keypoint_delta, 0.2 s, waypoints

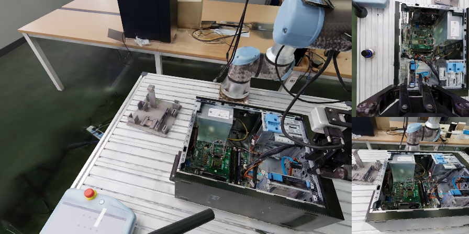R 323 391 199, -1 100 8, 25 -7 97, 32. Camera 674, 0 75 66, 100 0 0

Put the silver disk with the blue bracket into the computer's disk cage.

R500498501499501495501500504
